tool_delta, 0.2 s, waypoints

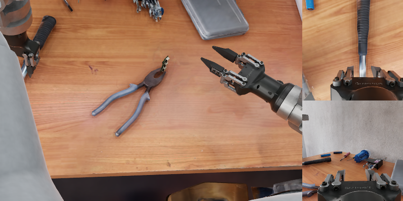R 259 754 585, -77 13 62, 63 3 78, 45. L -153 830 545, 1 100 4, 97 0 -25, 40. Camera 855, 14 85 51, 99 -16 0

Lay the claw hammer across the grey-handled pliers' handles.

R500500500500500500501 L499499508500500500499
